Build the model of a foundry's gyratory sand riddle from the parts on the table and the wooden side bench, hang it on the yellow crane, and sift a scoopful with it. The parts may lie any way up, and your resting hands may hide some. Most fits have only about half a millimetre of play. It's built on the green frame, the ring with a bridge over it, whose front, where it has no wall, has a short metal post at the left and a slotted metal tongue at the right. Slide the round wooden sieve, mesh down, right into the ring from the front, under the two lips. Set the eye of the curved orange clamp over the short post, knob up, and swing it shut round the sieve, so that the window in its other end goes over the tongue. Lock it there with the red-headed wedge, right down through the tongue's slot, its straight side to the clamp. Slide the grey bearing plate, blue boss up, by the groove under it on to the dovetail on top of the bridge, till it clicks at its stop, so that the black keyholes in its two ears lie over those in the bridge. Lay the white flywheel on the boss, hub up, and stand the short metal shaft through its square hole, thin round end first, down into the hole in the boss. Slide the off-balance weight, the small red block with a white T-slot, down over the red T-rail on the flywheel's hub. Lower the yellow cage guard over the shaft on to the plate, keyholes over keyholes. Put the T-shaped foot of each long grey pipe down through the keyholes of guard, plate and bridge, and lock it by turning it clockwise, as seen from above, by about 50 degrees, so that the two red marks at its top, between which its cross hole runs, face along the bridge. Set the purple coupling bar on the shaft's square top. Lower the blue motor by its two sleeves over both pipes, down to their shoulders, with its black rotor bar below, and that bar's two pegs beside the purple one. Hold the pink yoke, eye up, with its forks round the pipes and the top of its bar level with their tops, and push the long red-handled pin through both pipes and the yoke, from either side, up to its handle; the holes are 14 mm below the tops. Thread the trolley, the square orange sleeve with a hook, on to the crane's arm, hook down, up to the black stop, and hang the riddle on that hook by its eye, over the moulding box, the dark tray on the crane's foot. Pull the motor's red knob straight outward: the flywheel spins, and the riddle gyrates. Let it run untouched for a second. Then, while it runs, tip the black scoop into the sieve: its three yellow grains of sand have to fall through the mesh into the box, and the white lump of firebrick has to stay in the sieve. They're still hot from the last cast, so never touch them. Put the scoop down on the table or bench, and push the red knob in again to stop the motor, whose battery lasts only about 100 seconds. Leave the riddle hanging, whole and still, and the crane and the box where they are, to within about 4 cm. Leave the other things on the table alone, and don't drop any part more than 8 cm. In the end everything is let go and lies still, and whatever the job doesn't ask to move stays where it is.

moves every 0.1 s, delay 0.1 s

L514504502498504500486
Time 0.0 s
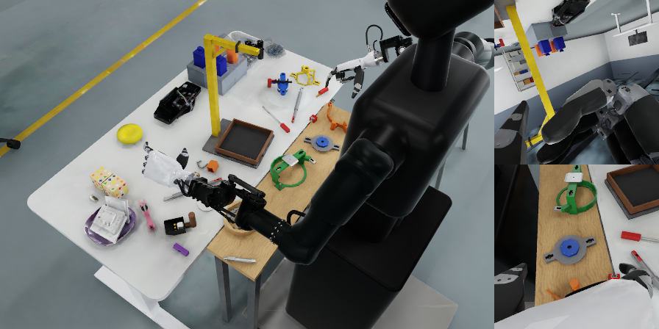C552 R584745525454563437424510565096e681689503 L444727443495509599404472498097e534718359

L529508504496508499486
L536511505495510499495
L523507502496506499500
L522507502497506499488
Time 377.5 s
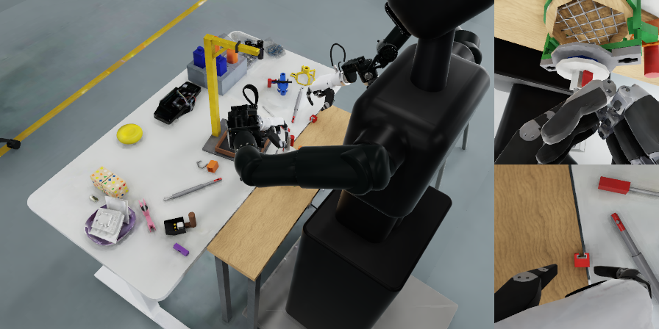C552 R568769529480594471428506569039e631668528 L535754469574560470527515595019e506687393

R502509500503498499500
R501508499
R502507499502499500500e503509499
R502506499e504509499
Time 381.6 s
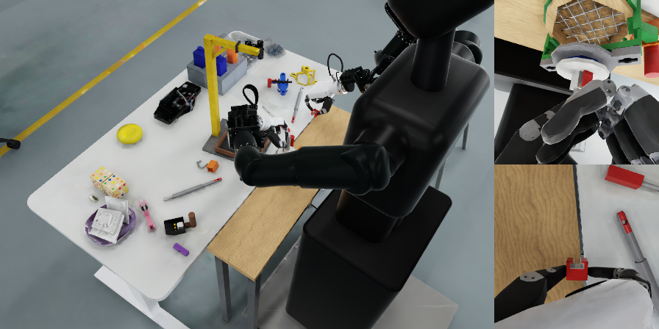C552 R567775529484597480423500564021e632677527 L535754469574560470527515595019e506687393

hold
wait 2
L495496502
L489491504
L486489506
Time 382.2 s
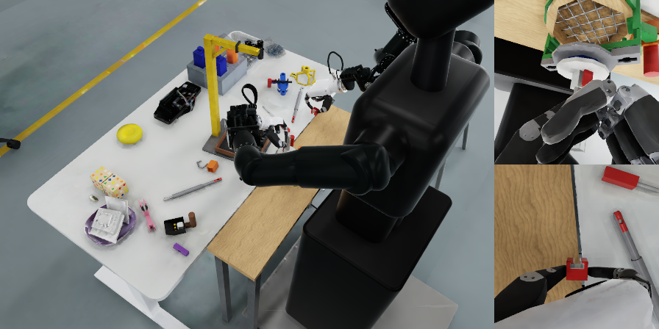C552 R567774529483597480423500564021e633676527 L534753470574560470527515595019e506686393

L487489506
L486489505501499501500
L484489504
L478489498503496500500
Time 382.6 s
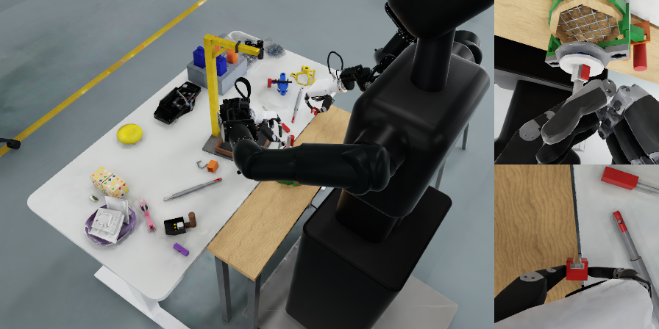C552 R567774529483597480423500564021e632676527 L529749472574561470527514595019e505683394

L473490494505492501500
L469492489506490502500
L468492486506490502500e490492468
L472494487505491501500e492492473
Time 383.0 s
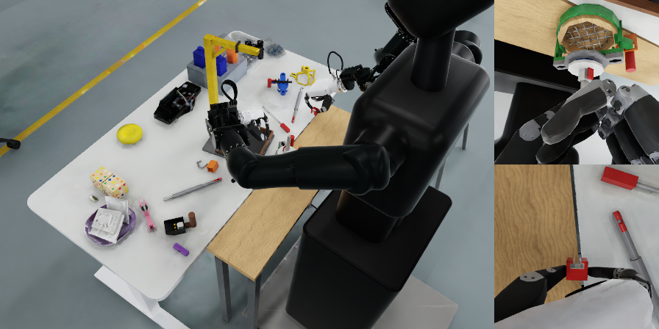C552 R567774529483597480423500564021e632676527 L518745469575563483516507598019e502682386

L471498485505491502500
L470499483505490502500
L469499482505489502500
L470502482505489503500
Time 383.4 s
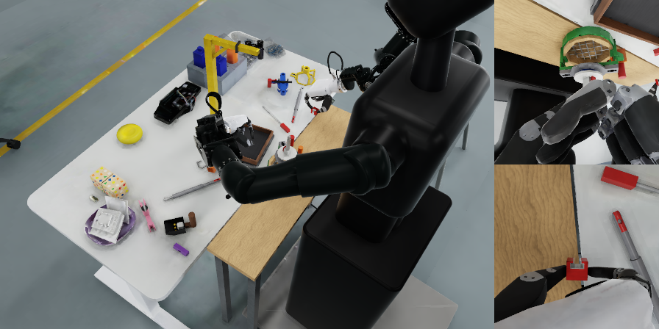C552 R567774529483597480423500564021e632676527 L506743463575566498502500600019e500680375

L471505480505489503500
L473506481504490502500
L483504487502494501500
L487503490501495501500
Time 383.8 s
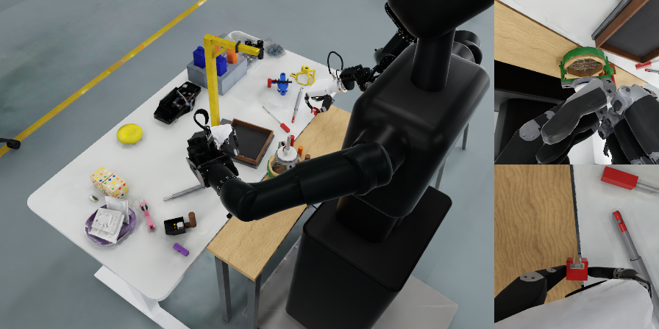C552 R567774529483597480423500564021e632676527 L496745456572568513489494599019e501680365

L486503490502494502500
L486504489502494502500
L490503491501496501500
L492502493501497501500
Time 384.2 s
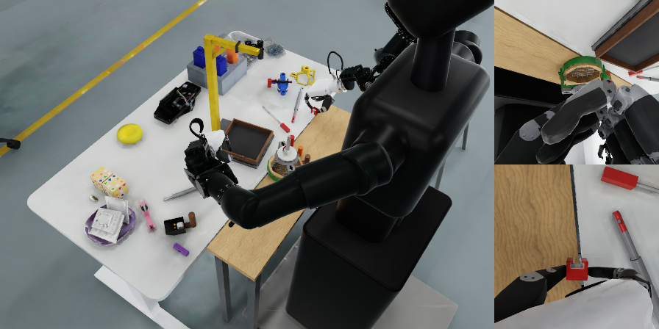C552 R567774529483597480423500564021e632676527 L491746452569569519482491598019e501680361

L492501495501497501500
L493502495
L493501495501498501500
L493501495501497501500
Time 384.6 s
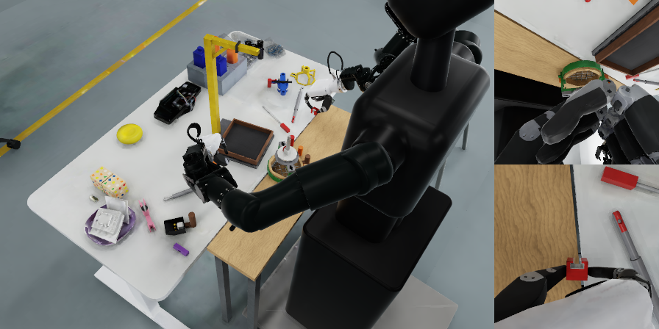C552 R567774529483597480423500564021e632676527 L488747450568570522479490597019e502680359

L494502495501497501500
L497501497
hold
hold
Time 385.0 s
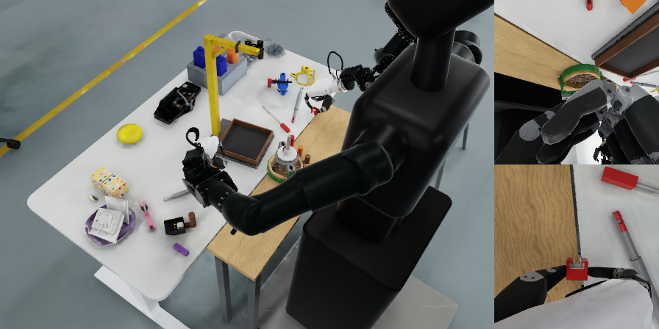C552 R567774529483597480423500564021e632676527 L487748448567570525476489596019e502681357

hold
R495497498500497500490
R490494497500494500490
R487493497500493500490
R487493497501493500490
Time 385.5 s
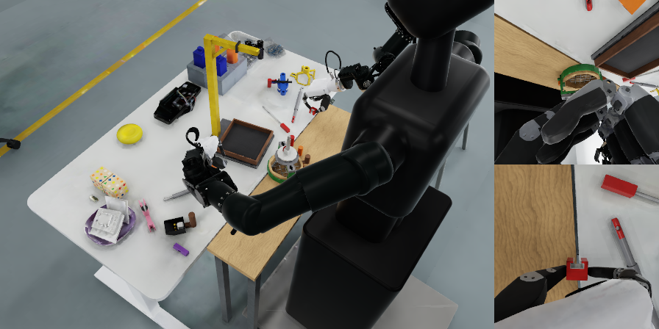C552 R565772529485597479420501560021e632675527 L487747448567570525476488596019e502681357

R486492497501493500490
R490494497500495500490
R490495497500495500490
R489495496500493500490
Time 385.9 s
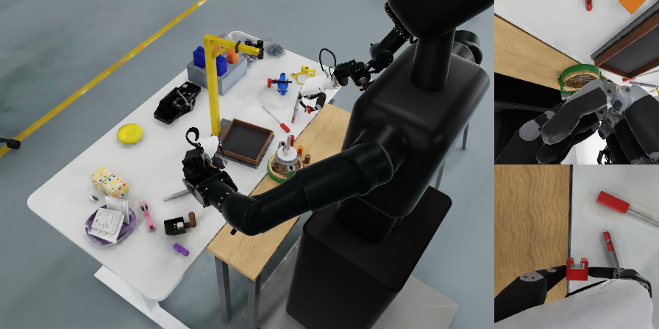C552 R560770527487597478415500553021e630673527 L487747448567570525476488596020e502681357

R487493496500492501490
R487492496500493501490
R487493496500493500490
R490495497500495500490
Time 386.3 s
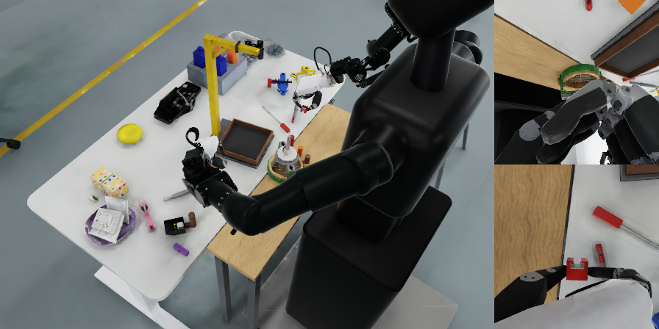C552 R555768525489597477410500544021e628672527 L487747448567570525476488596020e502681357

R490495497500495500490
R489494495500493500490
R487492494500492501490
R487493495500492501490
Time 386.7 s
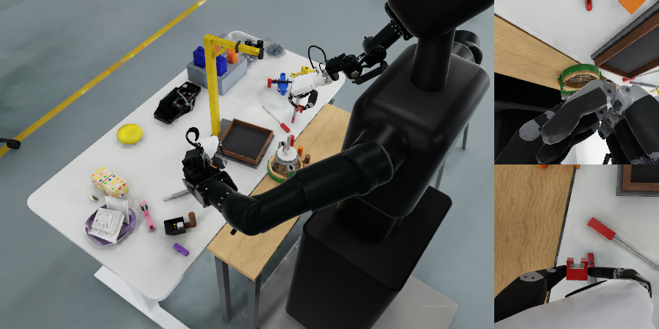C552 R551765524491597475407501536021e626671527 L487747448567570525476488596020e502681357

R487493495501492500490
R492496497501495500490
R492496495500495500490
R491495494500493500490
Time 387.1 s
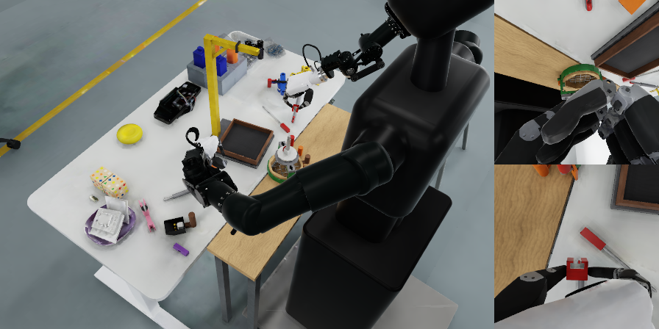C552 R547763522493597475404500527021e623670527 L487747448567570525476488596020e502681357

R488493493500492501490
R488494493500492500490
R490495494500493500490
R490494492500492501490
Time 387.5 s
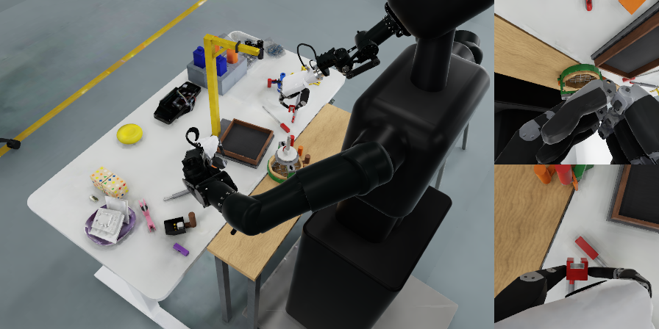C552 R543761519496597474401500517021e621669526 L487747448567570525476488596020e502681357

R490495491500491500490
R490495491500491500490
R489494491500491500490
R492496493500494500490
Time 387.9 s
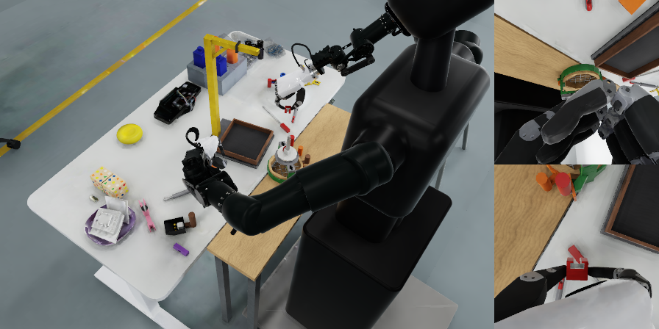C552 R539759516499596473400500505021e618668525 L487747448567570525476488596020e502681357

R492496492501494501490e497503499
R493497489500492500490
R495499487499491499490
R494498488500491500490
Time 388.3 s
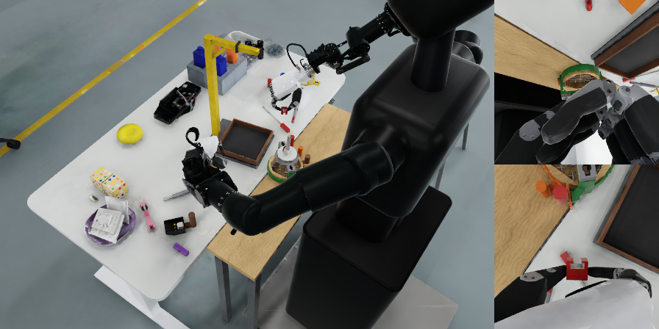C552 R536757512501596474400500494021e616668525 L487747448567570525476488596020e502681357

R494497492501494500490
R495498491500494500490
R496498488500491500490
R495498487500490500490
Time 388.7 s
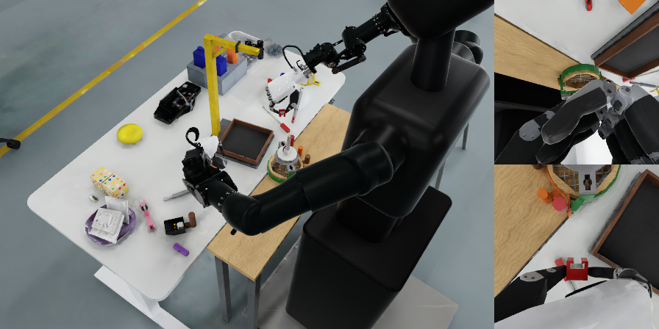C552 R534756508504596474401500484021e613668523 L487747448567570525476488596020e502681357

R494497487500491500490
R496498490500494500490
R497499489500494500490
R497499488500492500490
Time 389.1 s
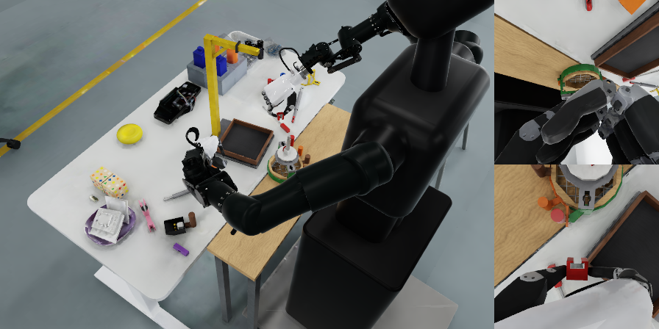C552 R532755503507596474404500473021e610668522 L487747448567570525476488596020e502681357

R497499486500491500490
R497499486501491500490
R497499488500493500490
R497499487500493500490
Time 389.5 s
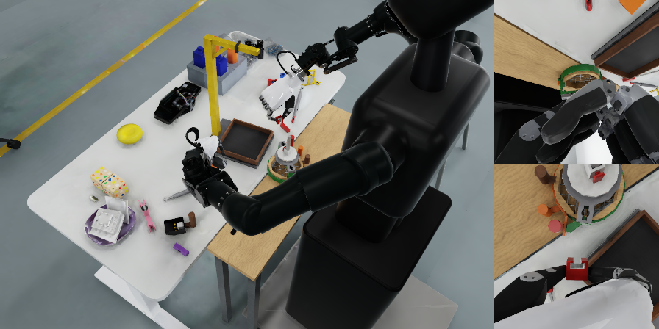C552 R531754498510596475407500462021e607668521 L487747448567570525476488596020e502681357

R498500486500493500490
R499499485500492501490
R499500485500492500490
R499500486500492500490
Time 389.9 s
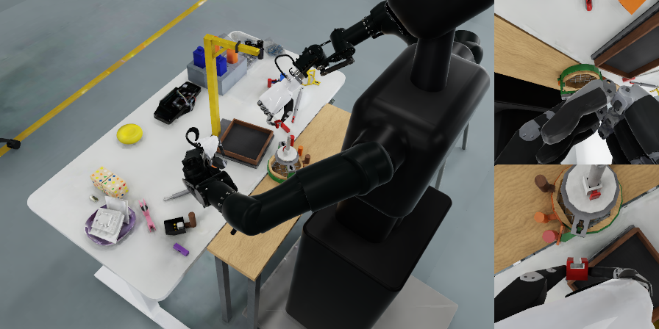C552 R530754492512596476412499453021e604668519 L487747448567570525476488596020e502681357

R499500486500492500490
R500500486500492500490
R500501486500493500490
R499501488500494500490
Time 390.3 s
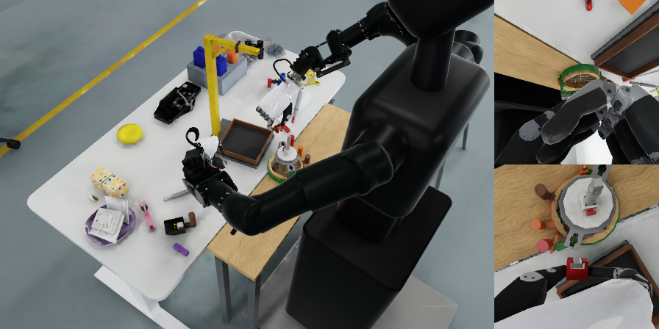C552 R529754487514596477417499444021e602669517 L487747448567570525476488596020e502681357

R500501489500494500490
R500500490501494500490
R500500491501495500490
R500500491500495500490
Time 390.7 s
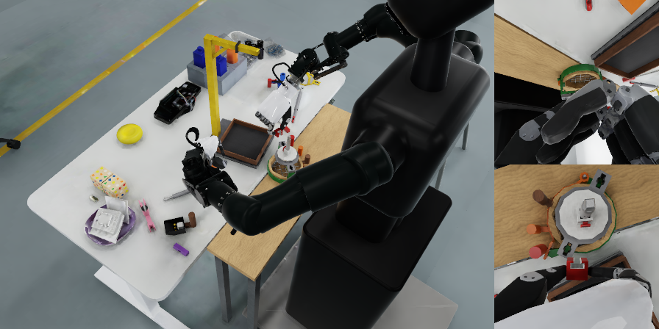C552 R529754482516597479422499438021e599669516 L487747448567570525476488596020e502681357

R501501492500496500490
R501501495
R501501495500497500490
R501501495500497500490
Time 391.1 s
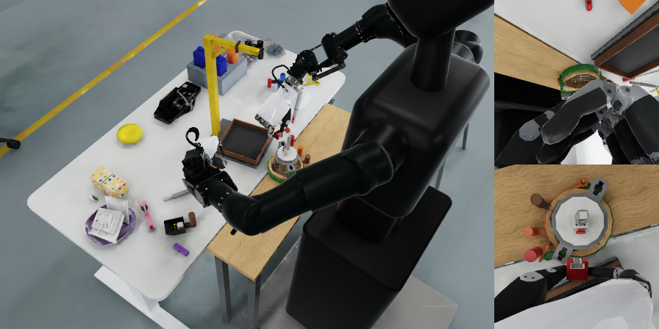C552 R529754480516597480425499434021e598669515 L487747448567570525476488596020e502681357

R501501495500497500490
R501501495
R501501496500498500490
R502502496
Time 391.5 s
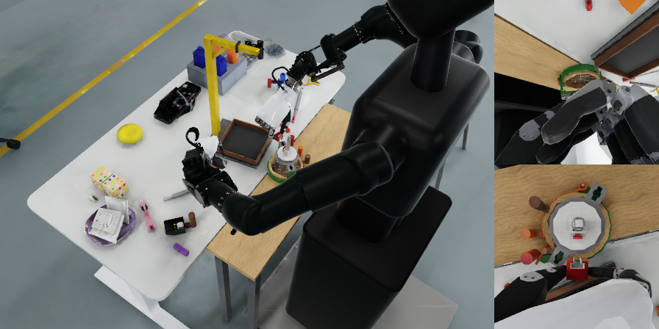C552 R529754478517597480427499432021e597670514 L487747448567570525476488596020e502681357

R502503496500498500490
R503503496
R503504496
R504505497
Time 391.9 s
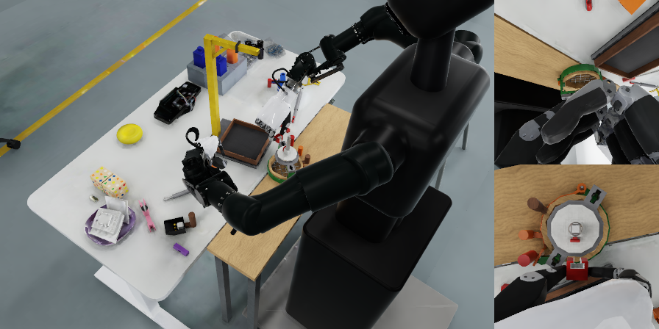C552 R529754476517597480428499431021e597670514 L487747448567570525476488596020e502681357

R505505497
R505505497
R505505497
R504504498
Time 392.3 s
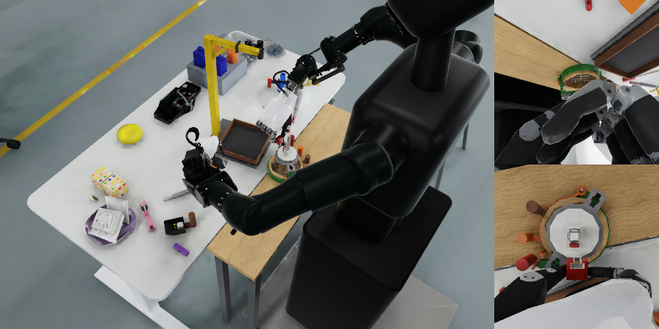C552 R530755475517597481428499431021e597670514 L487747448567570525476488596020e502681357

R503502499
R502502500
R502502501
R502502501
R502502501
hold
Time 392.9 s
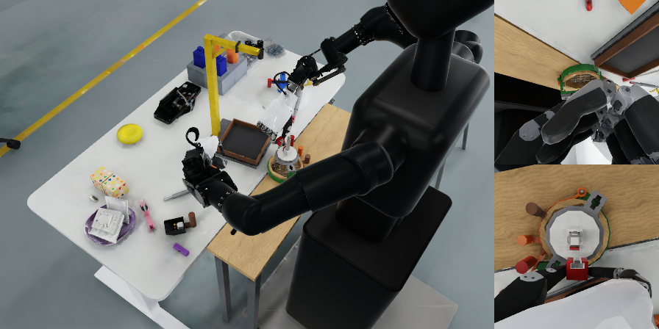C552 R530756475517597480428499430021e597670514 L487747448567570525476488596020e502681357

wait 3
R502500499500499500490
R503500497500498500490
R503500496500497500490
R502500496
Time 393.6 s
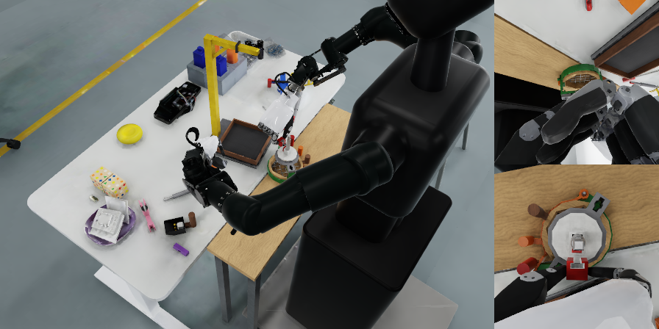C552 R532756475518597481429499429021e597671514 L487747448567570525476488596020e502681357

R502500496500498501490
R503499496
R503499496500498500490
R502499497
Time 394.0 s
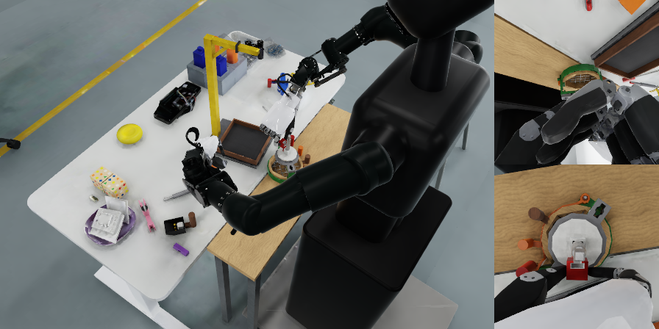C552 R533756473518597481431498428021e597670514 L487747448567570525476488596020e502681357

R500499498
hold
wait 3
R499498499
R499501499
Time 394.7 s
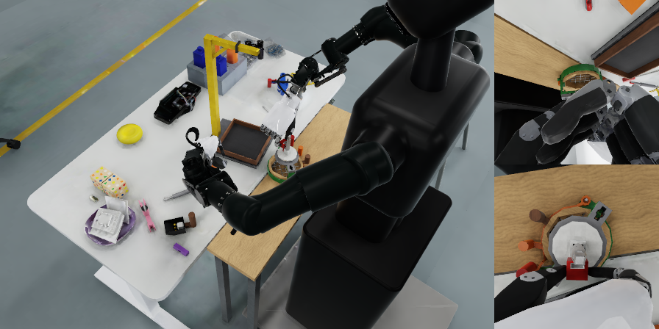C552 R533756473518597481432499427021e597670514 L487747448567570525476488596020e502681357

R500503499
R500505500
R501506500
R501505500
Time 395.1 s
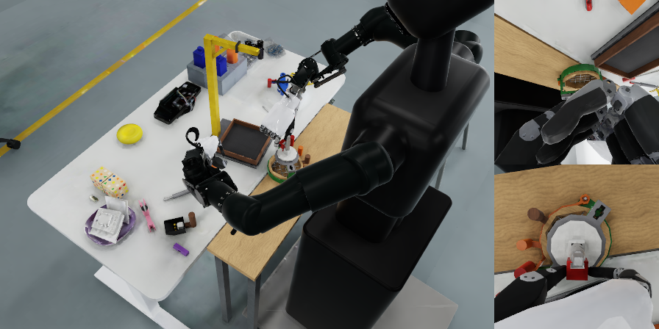C552 R533757473518597482432498427021e597671514 L487747448567570525476488596020e502681357

R501504499
R501505500
R501506500
R501506500
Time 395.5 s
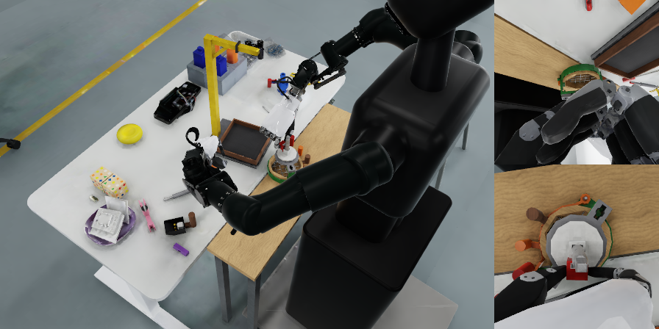C552 R533759473518597482432498427021e597672513 L487747448567570525476488596020e502681357

R501504500
R501505500
R501505500
R501506500
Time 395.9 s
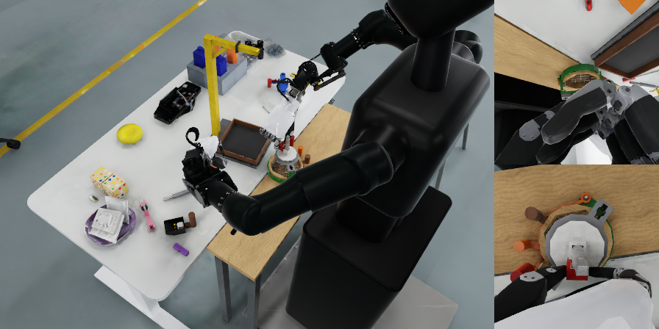C552 R533760473518597482432498427021e596673513 L487747448567570525476488596020e502681357

R501506500
R501505500
R501503499
hold
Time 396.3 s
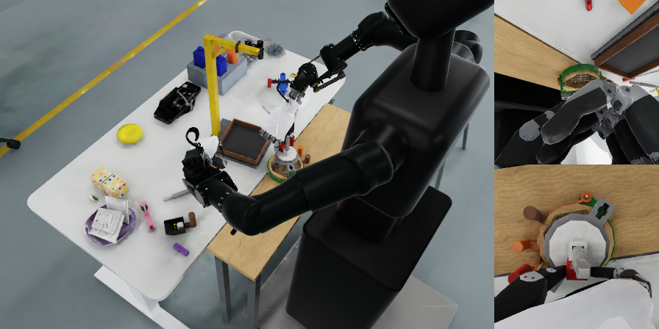C552 R533762473518597482432498427021e596674512 L487747448567570525476488596020e502681357

R500500500
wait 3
R500500500500500500515
R500500500500500500515
R500500500500500500511
hold
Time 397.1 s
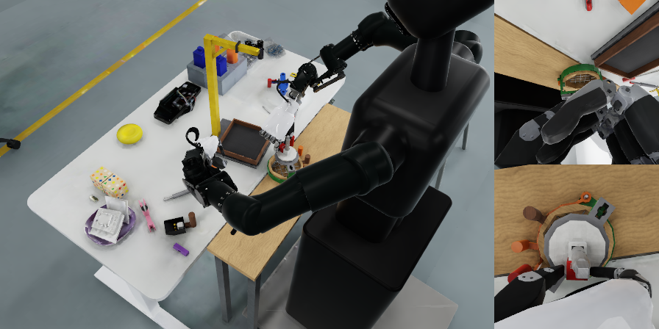C552 R533762473518597482432498427026e596674512 L487747448567570525476488596020e502681357

hold
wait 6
R499493501
R498486503
R496481504
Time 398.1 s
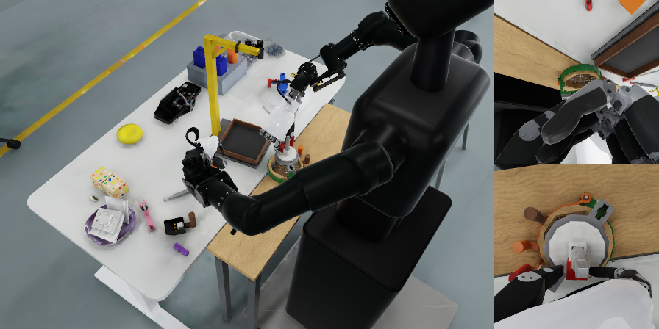C552 R533760473518597481432498427027e596673513 L487747448567570525476488596020e502681357

R496480505
R497479506500502501500
R498478509499504501500
R502476514498507502500
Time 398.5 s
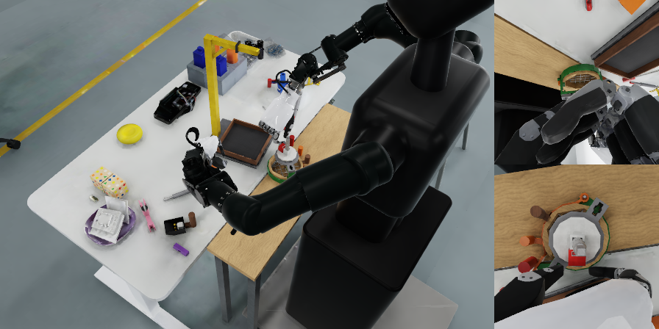C552 R532752474517597481431498428027e598668515 L487747448567570525476488596020e502681357

R505474518498511502500
R505481519498511502500
R504488517498509502500
R505492514497509502500
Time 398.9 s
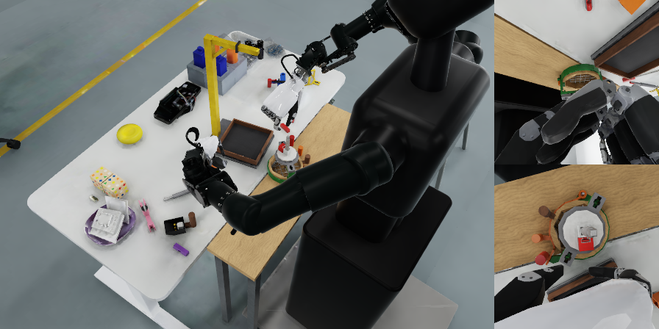C552 R533744480512596476422494437027e605663520 L487747448567570525476488596020e502681357

R505493513497509502500
R505496510498507501500
R504496510498507501505
R505496512497508501505
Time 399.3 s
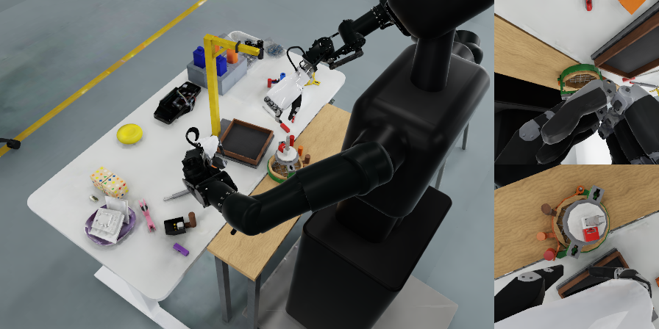C552 R534742485507596472416490446027e611661523 L487747448567570525476488596020e502681357

R506496515497509502500
R506496515497510502500
R506496514497510502500
R506497514497510501500
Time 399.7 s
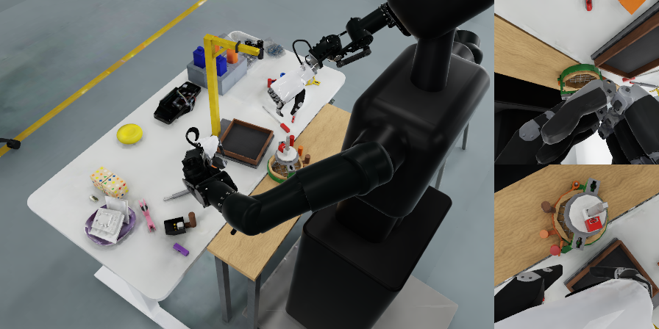C552 R536740490500595468411486458029e617661525 L487747448567570525476488596020e502681357

R506497514497510501500
R506497514498509502500
R506498514497509502500
R506499514497510501500
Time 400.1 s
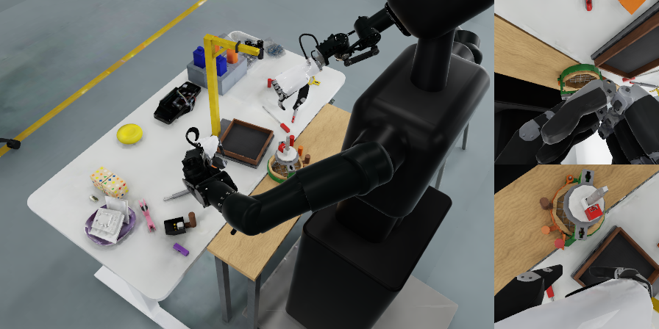C552 R538738495493593465406482470029e623660527 L487747448567570525476488596020e502681357

R506499514497510501500
R506498513497509502500
R506499514497509502500e517505502
R507500514497510501500
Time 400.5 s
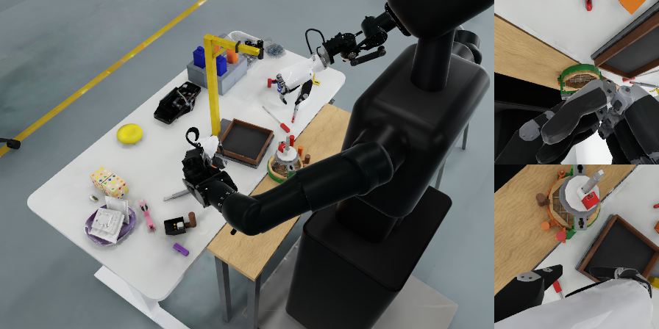C552 R539737501486592462404478483029e628661528 L487747448567570525476488596020e502681357

R509503515497510501500
R507501513497509501500
R507500513497509501505
R506499513497510502505
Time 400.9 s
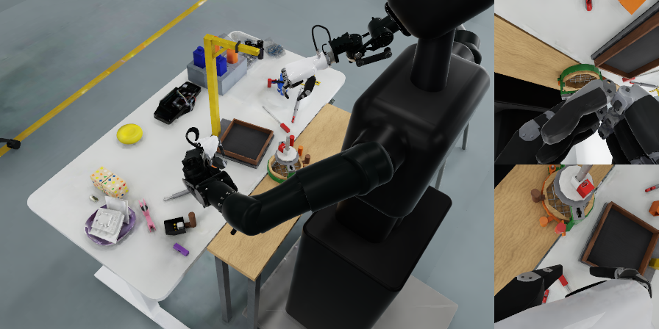C552 R542737506479590461403476497029e633662528 L487747448567570525476488596020e502681357

R506500515497510502500
R506501513497509501500
R506501513497509501500
R506501513497510502500
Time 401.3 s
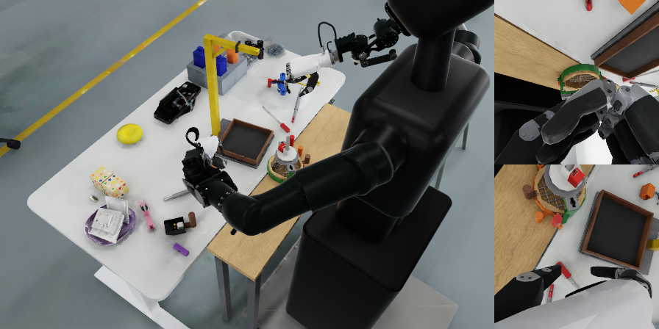C552 R543737512471587461404473511031e637662528 L487747448567570525476488596020e502681357

R507502514497510502500
R507502512497509501500
R506502513497509501500
R506501513497509501500
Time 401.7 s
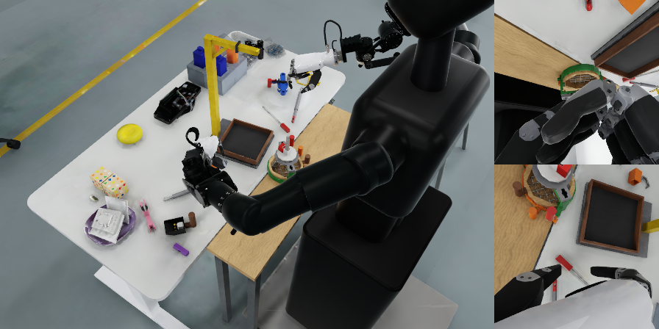C552 R545737517464585462407471525031e641663528 L487747448567570525476488596020e502681357

R507502514497510501500e512507499
R506502513497509502500e512508499
R510508512497509500505
R508504513497510501505
